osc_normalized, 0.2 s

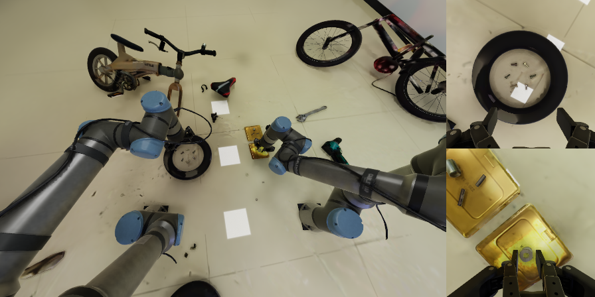R 409 -191 24, -1 0 -100, -50 -86 0, 30. L 365 276 203, 0 0 -100, 59 -80 0, 88. Camera 105 87 807, 37 -3 -93, -1 -100 3

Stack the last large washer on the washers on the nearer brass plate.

[-0.016, 0.009, 0.095, 0.000, 0.000, 0.000, 0.30, 0.000, 0.000, 0.000, 0.000, 0.000, 0.000, -1.00]
